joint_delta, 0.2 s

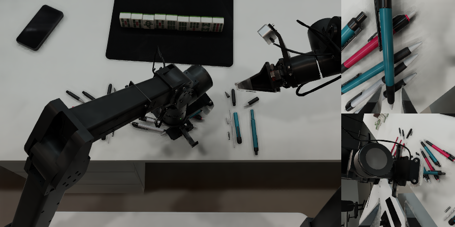R joints -1 107 90 -83 -61 -35, 327 -159 199, -7 88 -48, 41 -41 -81, 30. L joints -47 126 99 -61 -2 9, 291 -4 29, 1 0 -100, -83 -56 -1, 22. Camera 0 1 850, 37 0 -93, 0 -100 0

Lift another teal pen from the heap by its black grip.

R500500500500500500501 L501506496511500496478
